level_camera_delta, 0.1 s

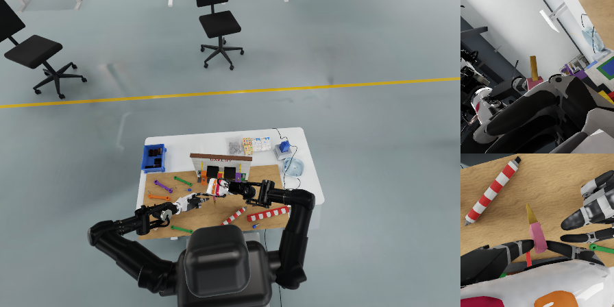R -81 1068 338, -10 99 -6, -98 -8 17, 10, tips -24 128 186, -25 162 193, -32 130 140, -50 131 137, -69 135 136. L -116 1067 333, 98 -5 18, -9 75 65, 34, tips 25 120 190, 26 174 196, 33 132 138, 50 134 137, 68 137 134. Camera 1314, 0 87 49, 100 0 0

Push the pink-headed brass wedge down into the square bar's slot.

R500500500500500500490i500500500 L502500499500500500498t500500500i500500500
